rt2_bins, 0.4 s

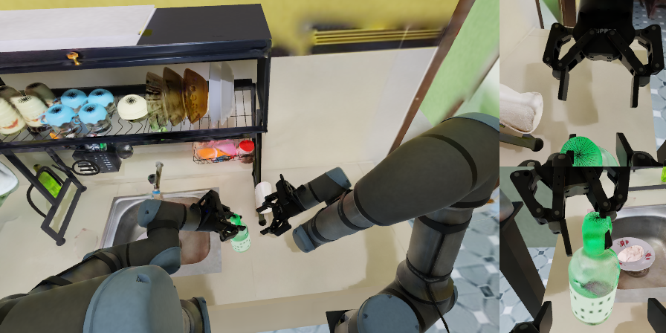R 347 -42 461, -10 82 -56, 99 8 -6, 87. L 333 22 485, 21 -76 -61, -96 -26 0, 40. Camera -124 -4 1261, 67 -2 -74, -6 -100 -3

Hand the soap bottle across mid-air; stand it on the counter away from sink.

0 128 128 128 129 128 129 0 128 128 128 128 128 128 254
